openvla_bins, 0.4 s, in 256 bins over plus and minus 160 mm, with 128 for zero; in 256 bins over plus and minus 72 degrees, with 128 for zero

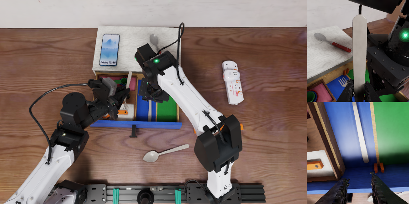R -6 -12 772, -14 36 92, 98 21 6, 24. L -93 -39 686, 70 -55 46, 71 59 -38, 10. Camera 866, 1 -32 -95

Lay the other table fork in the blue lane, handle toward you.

146 116 73 93 107 173 66 157 120 100 161 145 155 0
